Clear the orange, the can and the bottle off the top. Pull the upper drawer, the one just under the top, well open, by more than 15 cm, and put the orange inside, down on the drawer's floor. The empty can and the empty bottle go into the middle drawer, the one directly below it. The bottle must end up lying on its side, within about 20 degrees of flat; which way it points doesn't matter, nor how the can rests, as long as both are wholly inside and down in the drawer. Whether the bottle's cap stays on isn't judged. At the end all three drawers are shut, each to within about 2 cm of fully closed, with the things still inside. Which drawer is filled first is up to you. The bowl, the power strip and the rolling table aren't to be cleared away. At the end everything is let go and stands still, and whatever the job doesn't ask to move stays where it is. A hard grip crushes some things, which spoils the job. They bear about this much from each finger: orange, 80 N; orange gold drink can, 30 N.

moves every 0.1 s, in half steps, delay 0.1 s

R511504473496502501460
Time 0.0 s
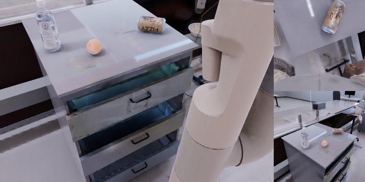C543 R550591471469594518518524405163e604555373

R525510444491506503460
R535524420484514508460
R536540404480518509460
R532564399474522509460
R526578400468524511460
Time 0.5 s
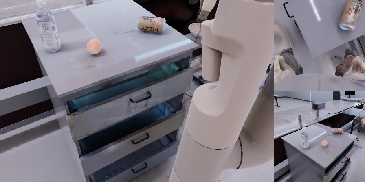C543 R556600452464593506505509401086e606554359

R519592410464526513471
R513600417464526513485
R502610429462524512500
R497614437460524512500
R488622449459522515500
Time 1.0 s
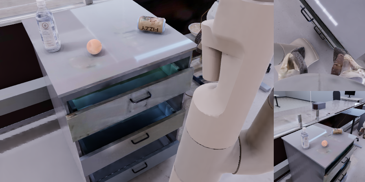C543 R557622434453587488486479403057e607554350

R485626457457520515500
R480630467457518515500
R477630472457516515500
R475630477457516517500
R474630480457516517500
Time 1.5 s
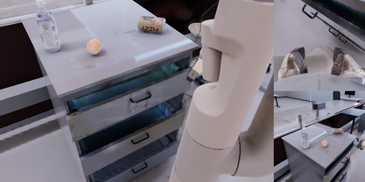C543 R552653425437571469476444420057e611558366

R472632482458516519500
R472632482461518520500
R472632482461520520500
R474630480459518521500e538614631
R472630480459520523500e540636626
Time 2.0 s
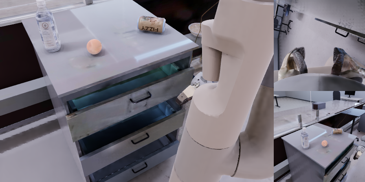C543 R544685423421547461478418447057e620577396

R472632480459520521500
R470630481461522522500
R468630482461524522500
R461626480461524522500
R453622481464522523500
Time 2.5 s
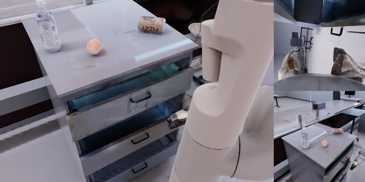C543 R535719419406515468490402483057e629619422

R438598480471518519500
R427578479476514515500
R424540484486508509500
R425514486495502504500
R435498489499500503491
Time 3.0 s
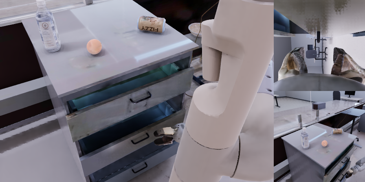C543 R520735416403501477499400499057e631650429

R441498489498498501491
R454498489498498501495
R459496491e491520505
R476498494500500500460
R493498498501500502460
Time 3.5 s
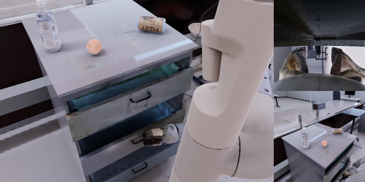C543 R508735415403501476499400500042e627655432

R502500499500500500466
R500500500500500500485
R500502500500500500493
R500502500500500500493
R500502500500500500493
hold
R507500485
R516500469
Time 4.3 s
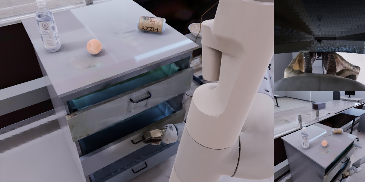C543 R508735414403500476500400499008e628655431

R531500444
R538502429
R545502418
R546500414
R547500411
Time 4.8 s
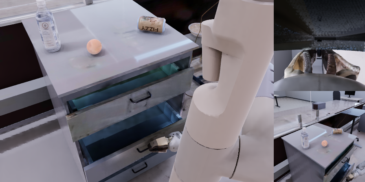C543 R515735401403500477500400499008e635656424

R547502411
R546502414
R545502416
R539502425
R533502433
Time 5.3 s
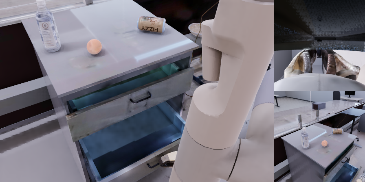C543 R526735382403500477500400499008e645656413

R526502448
R521502457
R510502475
R504502486
R499502492e506504492
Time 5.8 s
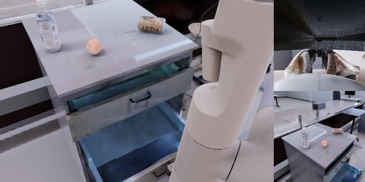C543 R531735373403500477500400499008e649656407

R499502492
R500502494
R500502494
R500502494
R500502494
R500502494
R500502494
R500502494
R500502494
R500502494
R500502494500500500537
R500502494500500500537
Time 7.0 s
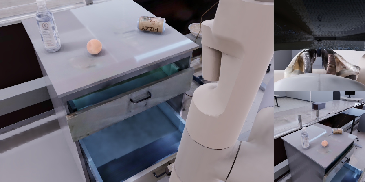C543 R531735373403500477500400499012e649656406

R531498504498500501528
R562498514500500500508
R580480527
R584458527505500496500
R572422534513498493500
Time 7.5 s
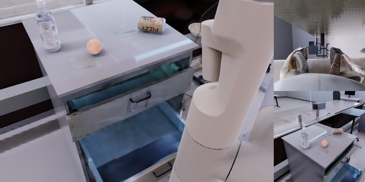C543 R543732374403499476501400500043e650646404

R555394540516496492500
R528376548522494490500
R507374549528492488500
R486372545531490487500
R471376544531490487500
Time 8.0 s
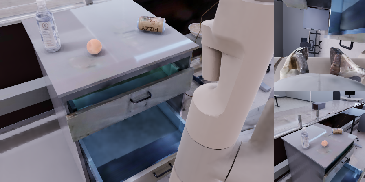C543 R551705384404511473493401484043e644608393

R458378543533490486500
R451382541534488483500
R443384537536488483500
R438384535536488483500
R434384530536488481500
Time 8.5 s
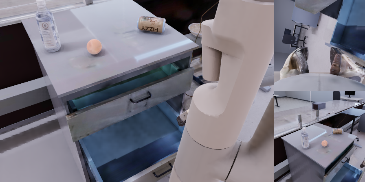C543 R538673395410533471482412455043e624572370

R432384529536488481500
R430384523536490483500
R429382521538490482500
R428384517538490482500
R425384516538488482500
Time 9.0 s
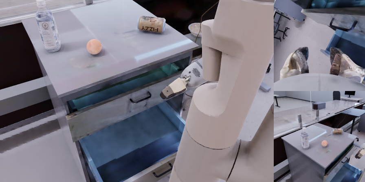C543 R523647402418553477474431433043e606556347

R422386515536488483500
R419386516537488485500
R414392520536486487520
R409396524535486490520
R402404535530486496528
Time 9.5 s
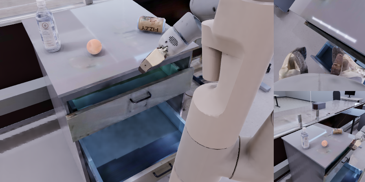C543 R504621408429570489472459413057e598552336

R398410541529484498519
R397424550524482502524
R393432557519480506516
R393444563515480507522
R393452568515482507515
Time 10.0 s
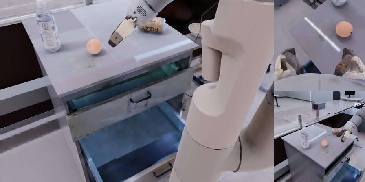C543 R480601422431572498483482403097e599554362

R394460572513482508519
R394466572511482507513
R391474575509482507507
R388480574510482509500
R394492567507484508500
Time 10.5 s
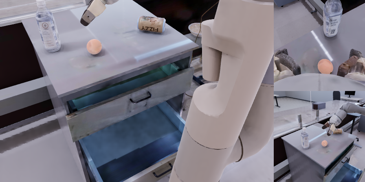C543 R454591442427568497498494400120e586559398

R402500558506486506500
R414510545505490507500
R425516533502492506500
R445520518501494502500
R459522504
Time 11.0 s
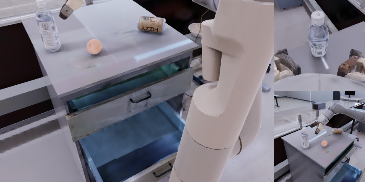C543 R432593455423564494508500400120e569566417

R478512499
R491502499
hold
hold
hold
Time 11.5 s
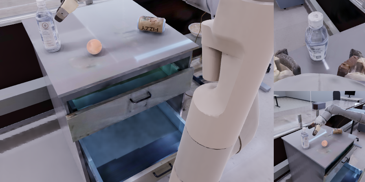C543 R429594455424564493509500400120e564568420

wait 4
R480518498
R458534496
R451546492500498500496
R452544491
R459540493499500498484
R461538493499500498484
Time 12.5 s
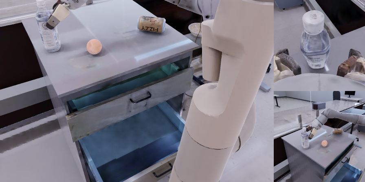C543 R418603455423564493508500400110e559570424

R466532495500498500484
R471528496500498500489
R484516497500500500484
R495508498500500500484
R500504500502500499484
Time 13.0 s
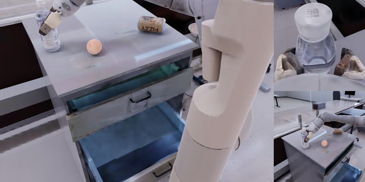C543 R413608454423564493509500400082e554572426

R500502500502500499484
R501502497500500500484
R501500497500500500484
R502488499500500500484
R502476499500500500484
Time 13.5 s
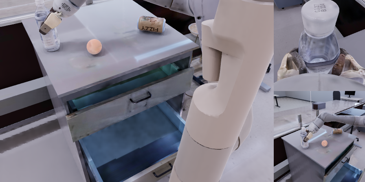C543 R413608454423564493509500400064e554571426

R500456500500500500492
R497444499500500500492
R496444499501500502492
R497450497
R497470499
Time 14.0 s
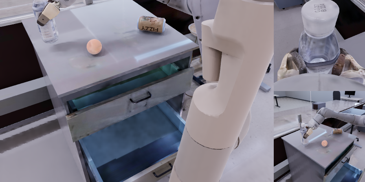C543 R413597454424565493509500400064e552570424

R497486499
R499496498
hold
R500496500
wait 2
R512478479504492505490
R523458458509486507490
R543454430516476515490
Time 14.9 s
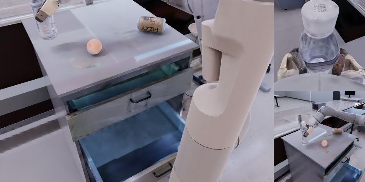C543 R415592450423563491514503401063e557569422

R554462408519468523490
R569476401519464525490
R575486399520462527490
R573498402519464525490
R571504407519466523490
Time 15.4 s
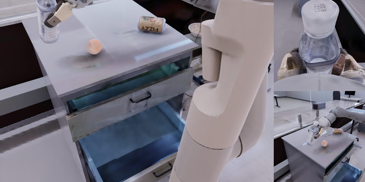C543 R428586426416548475541525412063e575566413

R569510408521464524490
R570518409521464524490
R575526407521462524490
R578530404524460525490
R582540407527460522490
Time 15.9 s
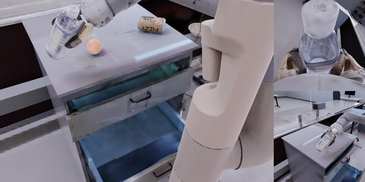C543 R446589400419537454559554440063e593570405

R583548411529460522490
R584558419533462522490
R585568423537464521490
R582582437540466518490
R579592447545468518490e556542484
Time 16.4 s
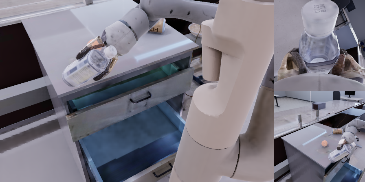C543 R466605378432540439560579485063e607578400

R572602464547472517490
R569608473546472516490
R562618489548474515490
R554620498550476516490
R544622510548478517490
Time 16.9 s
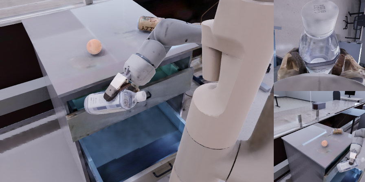C543 R483633371440558444544582537063e619587397

R538624516548476515490
R531626523545476514490
R527628529545476514490
R522628532543476514490
R520626531541474513490
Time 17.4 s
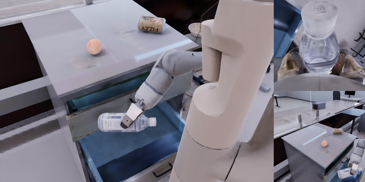C543 R491665378441571461521560578063e624595399

R515628531538474512490
R511628532538476512490
R510628528536476511490
R509630526531476508490
R506630523525480506490
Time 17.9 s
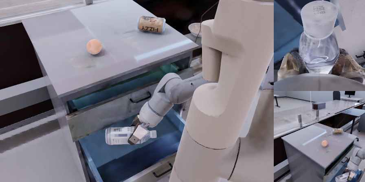C543 R494698388439576476496527596062e620603413

R505628520522482507490
R503620509515484505490
R503618503508490504490
R498598501503494503490
R501586496e492594537
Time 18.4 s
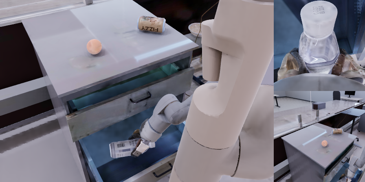C543 R495730394438577482482508598062e615628433

R498568494
R500556494
R498544494
R499540496
R499532496
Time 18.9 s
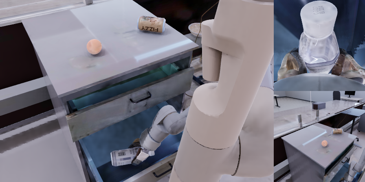C543 R495743394438576482482509598062e615643437

R499526496
R499514498500500500525
R499506498500500500525
R499502498500500500517
hold
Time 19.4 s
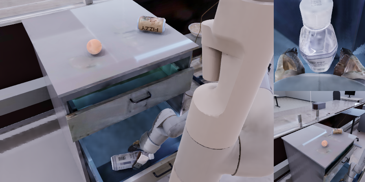C543 R495747394438577481482509598086e615646438

hold
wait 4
R510470503
R520440508
R531414516504502499500
R538402518505502496500
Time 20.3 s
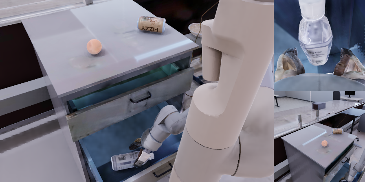C543 R497739393438576480482511598086e615636434

R546388522507510485500
R554380525511518473500
R552386526514522467500
R547396526513522466500e455302350
R545398524513522466500e451326337
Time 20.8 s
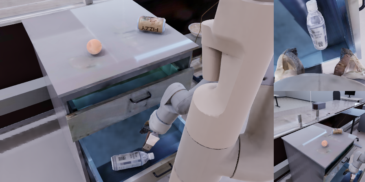C543 R510710397455589491501511599086e613589406

R545394526514524463500
R549384529514528461500
R549376531513532459500
R548372534512532462500
R543370531511528466500
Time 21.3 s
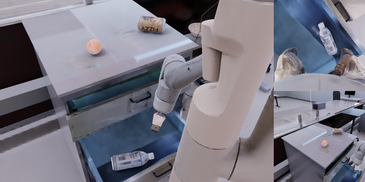C543 R523681403490599506527497596086e603561368

R540370535511526473500
R537372538510522480500
R536374542509518488500
R531376546508514497500
R528376554506510506500
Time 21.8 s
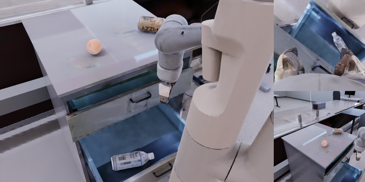C543 R532652411507599512539487591086e596555344

R521378560506506511500
R515384573506500517507
R508392582506494523507
R504404594505492526511
R496412601503490527508
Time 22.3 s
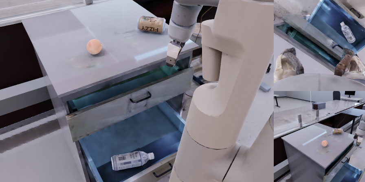C543 R536620431492598517540487591095e599555345

R486428611503488527512e546518611
R481438619504488524508e533520618
R476450623505486520511
R471460627505486520508
R468480620504488518506
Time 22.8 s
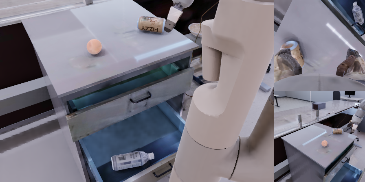C543 R533605458473594520533490594111e607560369

R467490611503490514500
R469506592503492509500
R469518575503494508500e484514567
R476526547501496504500e486506539
R483528529
